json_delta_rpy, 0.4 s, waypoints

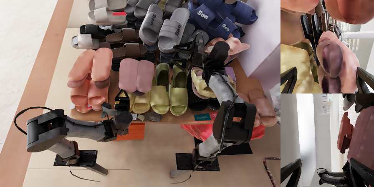R 404 -170 343, 27 96 1, -2 1 -100, 79. L 271 73 174, 99 7 -9, 9 -6 99, 96. Camera -134 -35 881, 52 3 -86, 3 -100 -1

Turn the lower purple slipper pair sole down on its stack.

{"right": {"position": {"x": -0.1, "y": 0.0, "z": 0.2}, "rotation": {"roll": 0.0, "pitch": 0.1, "yaw": 0.0}}, "left": {"position": {"x": 15.7, "y": 0.0, "z": -4.8}, "rotation": {"roll": 0.5, "pitch": 0.5, "yaw": 0.0}, "grip": 0.97}}
